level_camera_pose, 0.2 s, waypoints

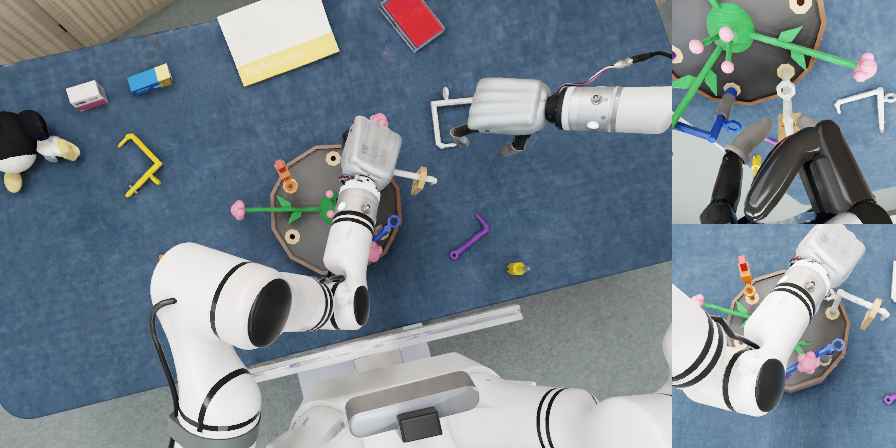R 243 787 205, -4 87 -50, -96 10 25, 49, tips -24 94 124, -38 137 140, -30 83 79, -44 83 63, -60 81 54. L 62 820 182, 29 95 -7, 29 -2 96, 24, tips 17 98 120, 42 120 139, 32 81 77, 43 81 61, 56 86 48. Camera 1008, 0 99 10, 100 0 0
R561697301496587450404510525049t500500500i500500500m500500500r500500500l500500500 L515705295529595493529498596024t500500500i500500500m500500500r500500500l500500500

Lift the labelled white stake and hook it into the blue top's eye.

R564697303492588453405508531056t500501499 L520707296525597493529499596022i500499500
